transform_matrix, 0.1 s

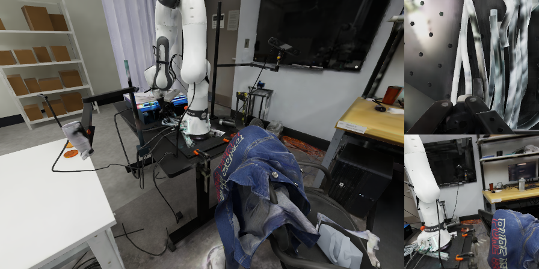R 50 -246 52, -27 13 -96, 85 49 -17, 52. Camera 512 746 529, -51 -70 -49, -81 59 0
matrix: -0.445 0.854 -0.268 0.050 0.863 0.489 0.127 -0.246 0.240 -0.174 -0.955 0.052; gripper: 0.052

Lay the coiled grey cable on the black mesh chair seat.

matrix: -0.445 0.848 -0.287 0.046 0.857 0.496 0.138 -0.247 0.260 -0.185 -0.948 0.044
